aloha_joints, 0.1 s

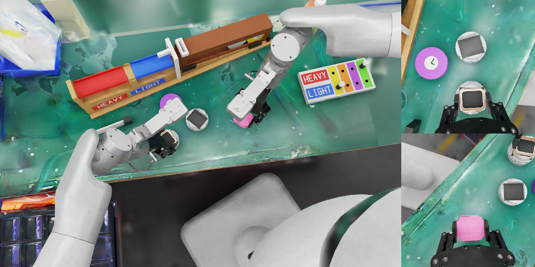R joints 82 52 -103 -100 30 15 59, 343 -102 75, -17 44 -88, 93 36 -1, 43. L joints -60 48 80 -96 -29 38 -46, 404 99 41, 6 -46 -88, -99 -14 0, 44. Camera 192 124 948, 19 -12 -97, -53 -85 0
[-1.039, 0.839, 1.395, -1.670, -0.504, 0.663, -0.802, 0.63, 1.433, 0.905, -1.805, -1.751, 0.516, 0.263, 1.026, 0.61]

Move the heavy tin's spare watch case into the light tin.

[-1.051, 0.845, 1.391, -1.683, -0.509, 0.677, -0.809, 0.50, 1.433, 0.905, -1.805, -1.751, 0.516, 0.263, 1.026, 0.50]
